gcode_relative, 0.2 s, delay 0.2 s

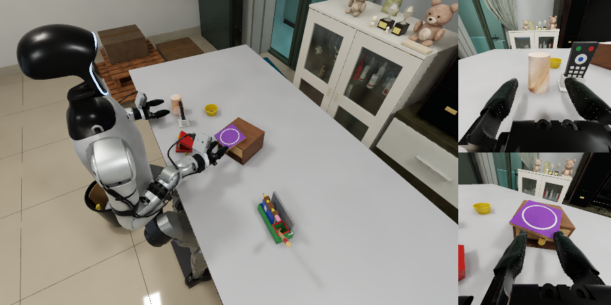R 312 -10 89, 91 39 -15, 41 -90 12, 39. L 214 342 56, 100 -1 -1, -1 -100 0, 71. Camera 63 -555 719, 31 59 -74, 89 -46 0

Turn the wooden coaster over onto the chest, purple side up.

T1 G91 G1 X1.0 Y1.3 Z0.6 A0.9 B0.6 C-0.8 S40.2
T2 G91 G1 X0.0 Y0.0 Z0.0 A0.0 B0.0 C0.0 S71.7
